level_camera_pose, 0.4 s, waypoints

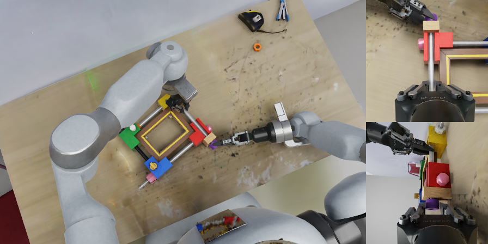R 107 1197 194, -97 16 -18, 14 98 12, 31. L 7 1193 304, 17 97 -20, -76 0 -65, 13. Camera 1239, 0 98 22, 100 0 0
R527799298403516482514598512031 L502798326517597480424500435013

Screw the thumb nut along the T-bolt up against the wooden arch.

R527799299403516483514598512043 L502798326517597480424500435000
